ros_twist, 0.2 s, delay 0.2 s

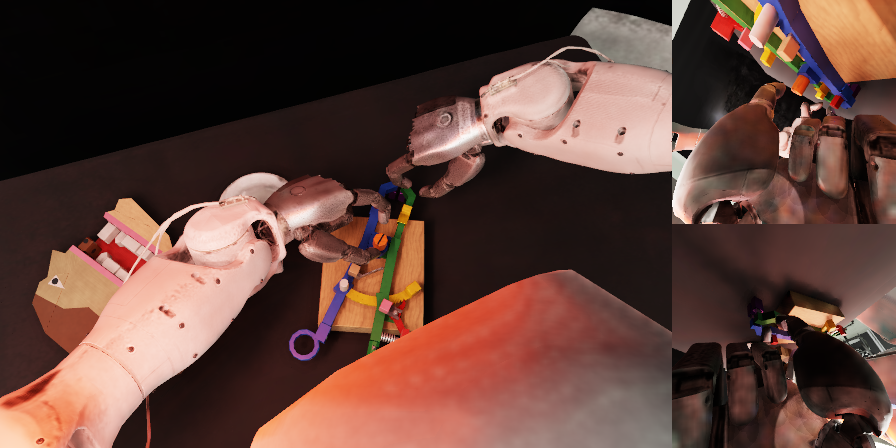R 463 -177 73, -10 22 -97, -74 -67 -8, 15, tips -49 -81 194, -46 -102 194, -28 -77 96, -8 -81 89, 9 -88 81. L 406 -86 98, -39 -60 -70, 81 -59 6, 37, tips -55 70 196, -54 118 197, -29 79 95, -10 81 92, 9 87 82. Camera 186 62 801, 34 -14 -93, -37 -93 0

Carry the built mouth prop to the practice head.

right_twist: {linear: {x: 0.000, y: 0.000, z: 0.000}, angular: {x: 0.00, y: 0.00, z: 0.00}}
right_gripper: {position: 0.017}
right_thumb: {thumb_x: 0.000, thumb_y: 0.000, thumb_z: 0.000}
right_index: {index_x: 0.000, index_y: 0.000, index_z: 0.000}
right_middle: {middle_x: 0.000, middle_y: 0.000, middle_z: 0.000}
right_ring: {ring_x: 0.000, ring_y: 0.000, ring_z: 0.000}
right_little: {little_x: 0.000, little_y: 0.000, little_z: 0.000}
left_twist: {linear: {x: -0.007, y: -0.013, z: -0.042}, angular: {x: 0.00, y: 0.00, z: 0.00}}
left_gripper: {position: 0.037}
left_thumb: {thumb_x: 0.000, thumb_y: 0.000, thumb_z: 0.000}
left_index: {index_x: 0.000, index_y: 0.000, index_z: 0.000}
left_middle: {middle_x: 0.000, middle_y: 0.000, middle_z: 0.000}
left_ring: {ring_x: 0.000, ring_y: 0.000, ring_z: 0.000}
left_little: {little_x: 0.000, little_y: 0.000, little_z: 0.000}
